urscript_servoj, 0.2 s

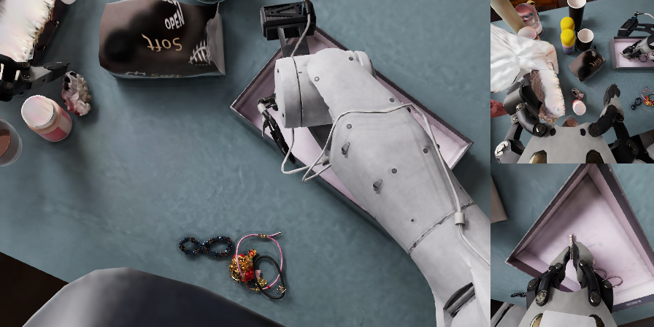R joints -22 -84 1 -60 -20 26 62, 458 24 15, 18 11 -98, 53 -85 0, 5. L joints 110 -80 -122 -134 50 -29 -60, 352 343 218, 79 -22 -57, -26 -97 2, 120. Camera 197 -3 1033, 14 6 -99, 40 -92 0
servoj([-0.3823, -1.4691, 0.0174, -1.0532, -0.3448, 0.4618, 1.0828]) # right
rq_move(244) # right
servoj([1.9252, -1.4014, -2.1350, -2.3354, 0.8810, -0.5007, -1.0480]) # left
rq_move(0) # left

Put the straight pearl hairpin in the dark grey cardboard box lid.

servoj([-0.3836, -1.4684, 0.0164, -1.0573, -0.3458, 0.4638, 1.0829]) # right
rq_move(218) # right
